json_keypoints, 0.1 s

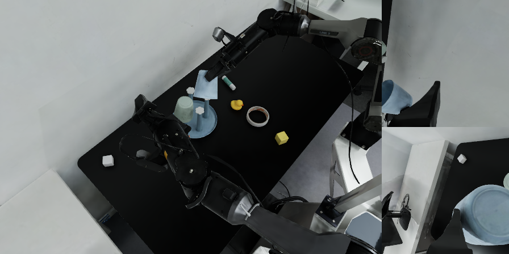R 452 -13 291, 25 79 -56, 28 -61 -74, 62. L 428 230 388, 90 -36 -25, 40 43 81, 100. Camera 136 430 885, 35 -38 -86, -74 -67 0
{"right": {"points": [422.0, -108.2, 358.1, 440.4, 11.7, 321.2, 463.1, -38.3, 260.6]}, "left": {"points": [319.6, 273.3, 417.9, 451.3, 255.8, 436.9, 403.7, 203.9, 339.8]}}

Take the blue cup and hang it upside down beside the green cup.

{"right": {"points": [429.2, -114.5, 352.8, 447.3, -4.4, 297.2, 476.8, -50.3, 257.0]}, "left": {"points": [321.9, 274.0, 416.0, 453.7, 256.8, 434.8, 405.6, 204.0, 337.9]}}
